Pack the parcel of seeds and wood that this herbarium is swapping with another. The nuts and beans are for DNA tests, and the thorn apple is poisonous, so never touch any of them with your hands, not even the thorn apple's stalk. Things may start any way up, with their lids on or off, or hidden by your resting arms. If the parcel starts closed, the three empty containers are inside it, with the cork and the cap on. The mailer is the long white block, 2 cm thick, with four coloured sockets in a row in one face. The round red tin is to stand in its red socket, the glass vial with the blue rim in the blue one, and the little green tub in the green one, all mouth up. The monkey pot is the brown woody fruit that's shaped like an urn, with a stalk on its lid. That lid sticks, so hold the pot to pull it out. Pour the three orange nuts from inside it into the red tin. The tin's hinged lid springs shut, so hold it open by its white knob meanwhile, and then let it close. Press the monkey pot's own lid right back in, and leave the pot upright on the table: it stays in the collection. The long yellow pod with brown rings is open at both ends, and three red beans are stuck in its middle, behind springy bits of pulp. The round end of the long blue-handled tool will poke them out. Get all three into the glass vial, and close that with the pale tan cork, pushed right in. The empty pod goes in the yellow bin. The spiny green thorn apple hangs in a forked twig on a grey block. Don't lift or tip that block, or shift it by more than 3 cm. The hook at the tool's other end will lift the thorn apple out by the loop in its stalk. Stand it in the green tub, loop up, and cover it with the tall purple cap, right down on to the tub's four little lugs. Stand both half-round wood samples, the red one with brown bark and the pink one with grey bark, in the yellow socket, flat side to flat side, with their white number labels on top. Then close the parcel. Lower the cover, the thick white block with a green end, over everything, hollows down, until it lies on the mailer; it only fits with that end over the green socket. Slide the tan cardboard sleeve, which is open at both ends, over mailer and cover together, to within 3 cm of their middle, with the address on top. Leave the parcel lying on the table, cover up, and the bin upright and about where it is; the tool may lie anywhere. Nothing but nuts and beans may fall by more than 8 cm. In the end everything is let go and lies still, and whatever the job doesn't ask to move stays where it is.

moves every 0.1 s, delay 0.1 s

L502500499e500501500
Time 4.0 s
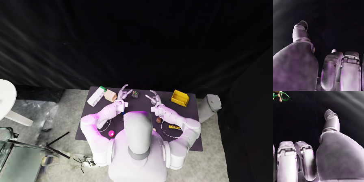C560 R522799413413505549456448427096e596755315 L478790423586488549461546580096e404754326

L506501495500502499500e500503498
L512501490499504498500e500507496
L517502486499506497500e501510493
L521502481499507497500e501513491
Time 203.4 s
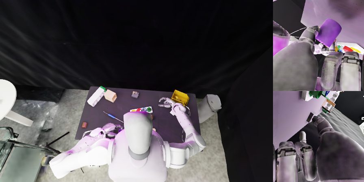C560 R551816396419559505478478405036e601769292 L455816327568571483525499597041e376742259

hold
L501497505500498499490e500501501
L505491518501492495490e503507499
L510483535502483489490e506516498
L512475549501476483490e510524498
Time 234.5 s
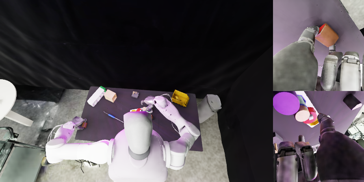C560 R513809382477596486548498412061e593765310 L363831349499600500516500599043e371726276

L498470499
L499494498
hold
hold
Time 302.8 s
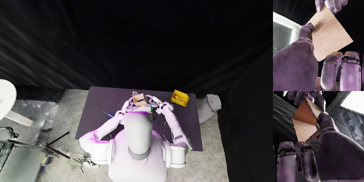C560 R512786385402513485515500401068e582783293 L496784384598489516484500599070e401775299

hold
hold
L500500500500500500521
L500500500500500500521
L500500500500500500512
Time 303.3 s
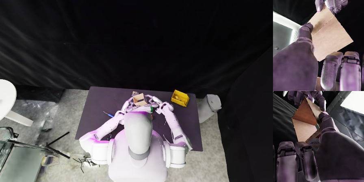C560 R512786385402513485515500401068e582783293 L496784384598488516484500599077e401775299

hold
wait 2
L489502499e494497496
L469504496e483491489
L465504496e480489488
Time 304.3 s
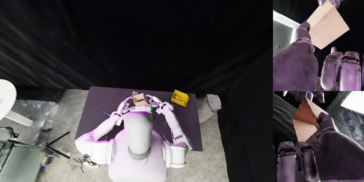C560 R512786385402513485515500401068e584782293 L486786382598488515484500599083e396772295

hold
R503502500501499495490e505497501
R513507499504497483490e517488505
R531512500508495468490e532476508
R552516504509495457490e541465509
R573515508509497451490e544457506
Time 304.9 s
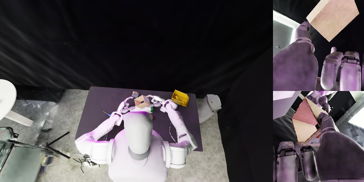C560 R524791386418555483522502402068e594774295 L486786382598488515484500599083e396772295

R588508509509501450490e542454500
R591499509507504454490e535456495
R580493506505505463490e526464493
R552492503503504478490e516477494
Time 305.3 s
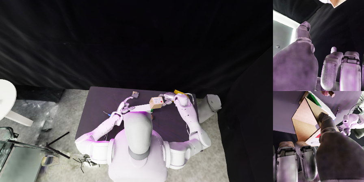C560 R556793389464593492520499402068e607759295 L486786382598488515484500599083e396772295

R520497501501502492490e506491497
R504500500
hold
hold
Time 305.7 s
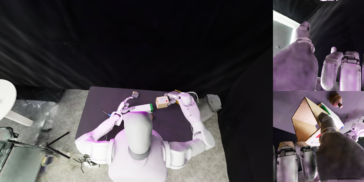C560 R565792390476597494517499402068e610755294 L486786382598488515484500599083e396772295

hold
R494525501e495510500
R482572499e484527499
R477582494e482531498
R486541494e490516498
R497507499
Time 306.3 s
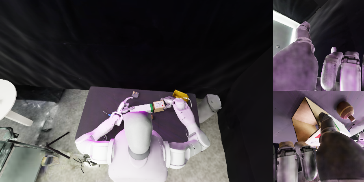C560 R559816389477597494517498402068e605762294 L486786382598488515484500599083e396772295

hold
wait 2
L502501499500501502500e499500500
L505506497498502506500e498499499
L508512493496504511500e496497498
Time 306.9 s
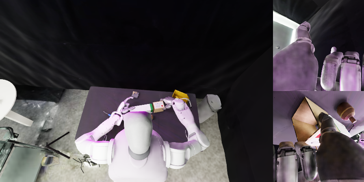C560 R558816389477597494517498401068e605763294 L486786382599491514486500599083e395772295

L510518490496506516500e495496497
L509524490496505520500e494496497
L504528490495503524500e493495496
L498530491496502527500e492494495
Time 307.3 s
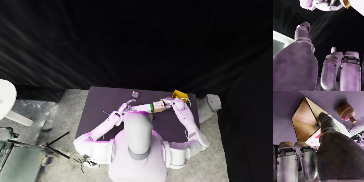C560 R558816389477597494517499401068e605763294 L490795378598518507492504600083e393770293

L491530494498500528500e493494496
L485527498500498527500e493494496
L480522502501496525500e494495496
L479517504501495522500e495495497
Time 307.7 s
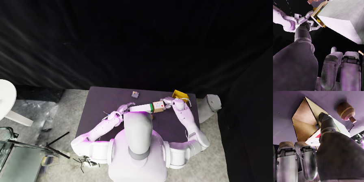C560 R558816389477597494517499401068e605763294 L486806376583555507489503599083e390768292

L482511504502495517500e496496498
L488505503502497509500e498498498
L495502501501499503500e499499499
hold
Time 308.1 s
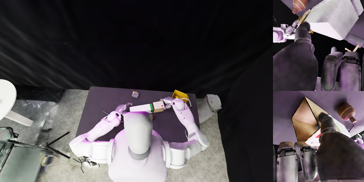C560 R558816389477597494517499401068e605763294 L480810377570570512484499599083e389766291

hold
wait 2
L500509501e504506498
L498528502e512516493
L499532500e514518492
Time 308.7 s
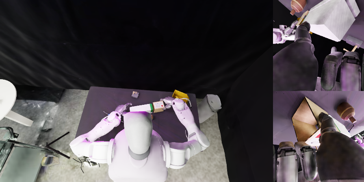C560 R558816389477597494517499401068e605763294 L479814377569571513483498599083e390767290

L501517498e508509495
L501503500
hold
hold
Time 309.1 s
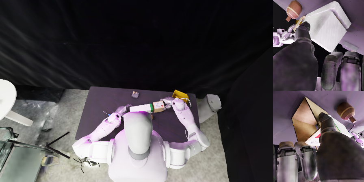C560 R558816389477597494517499401068e605763294 L479820377569571513484498599083e393771288

hold
L500500500500500501463
L500500500500500501463
L500500500500500500484
L500500500500500500489
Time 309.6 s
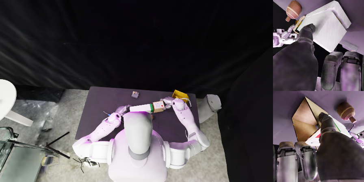C560 R558816389477597494517499401068e605763294 L479820377569571513484498599063e393771288

L500500500500500500489
L500500500500500500489
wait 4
R495503500
R491507499 L500500499
R493505499
R492502499
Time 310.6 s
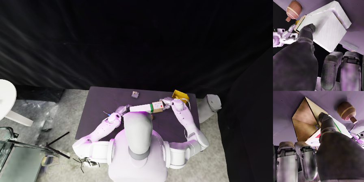C560 R556818388477597495517499401068e604764294 L479820377569571513484498599063e393771288

R488500498
R485500497
R489500498
R488500497
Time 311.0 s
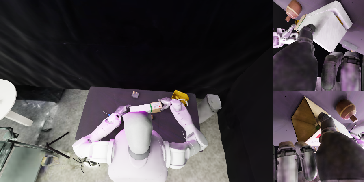C560 R553818388477597495516499401068e603765294 L479820377569571513483498599063e393771288

R485501497 L501500499
R483501497
R488500498
R488500497 L500500499
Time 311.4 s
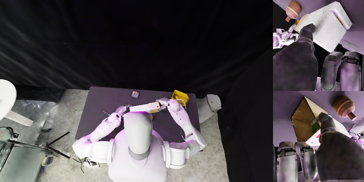C560 R547818387477597495517499401068e602767294 L479820377569571513483498599063e393771288

R487500497
R485501497 L501499499
R489501498
R488500498
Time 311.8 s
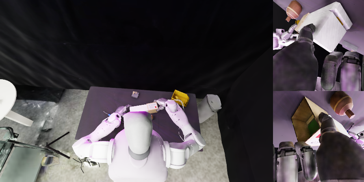C560 R542818386477597495517499401068e600768295 L479820377569571513483498599063e393771288

R486500498
R485500498
R489499498
R488499498
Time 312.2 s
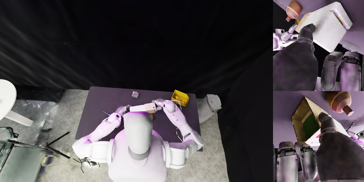C560 R537818385477597495517499401068e598770295 L479820377569571513483498599063e393771288

R486500498
R485500498
R489500498
R488500498
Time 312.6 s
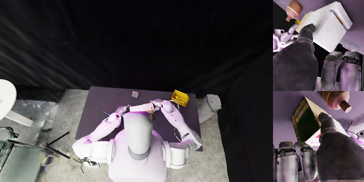C560 R532818385477597495517499401068e597772296 L479820377569571513483498599063e393771288

R486500498
R486500498
R488499498 L500500499
R489499498
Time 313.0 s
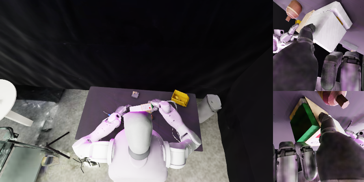C560 R528818384477597495517499401068e595773297 L479820377569571513483498599063e393771288

R489500498
R490500498 L500499500
R491500499 L501499500
R492500499 L501500499
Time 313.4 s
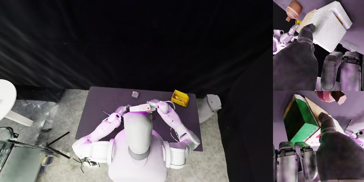C560 R524818383477597495517499401068e593774297 L478820377569571513483498599063e392771288

R493499499
R494499499
R494500499
R495500499
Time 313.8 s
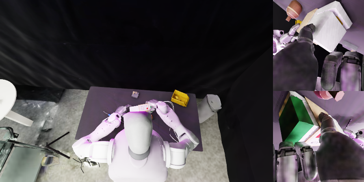C560 R522818383477597494517498401068e592775298 L478820377569571513483498599063e392771288

R495500499
R495499499
R494499499
R494500499
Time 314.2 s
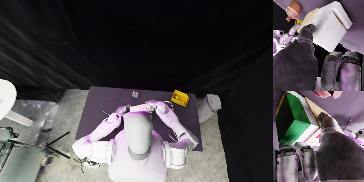C560 R520818382477597495517498401068e591776298 L479820377569571513483498599063e392771288

R495500499
R495499499 L500500500
R495499499
R495500499
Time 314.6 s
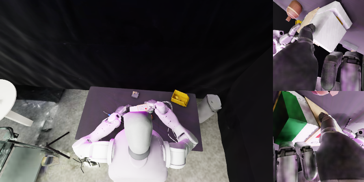C560 R518818382477597495517498401068e590776298 L479820377569571513483498599063e392771288

R495500500
R495499500
R496499500
R498500500
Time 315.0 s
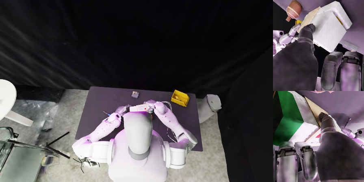C560 R517818382477597494517498401068e589776298 L479820377569571513483498599063e392771288

hold
hold
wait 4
R499499500501500501531 L500499500500500500537
R499499500501500501531 L500499500500500500537
